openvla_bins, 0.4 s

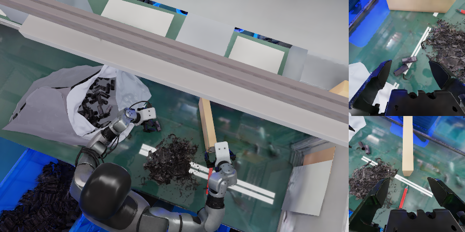R 176 151 995, -7 -35 93, 99 -11 4, 81. L -100 27 1135, 62 17 77, 14 94 -32, 81. Camera 1181, -1 -30 -95

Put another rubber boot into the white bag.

128 128 128 128 128 128 255 129 130 134 128 128 127 255
